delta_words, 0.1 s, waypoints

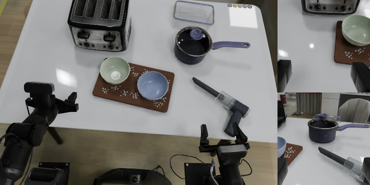R 285 697 173, -6 13 99, 100 -4 6, 87. L -249 660 275, 9 63 77, 99 1 -13, 68. Camera 873, 2 92 40, 100 -2 0

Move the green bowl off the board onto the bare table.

L right 22 away 43 tipnear 9 cw 2 tipright 2 close 7
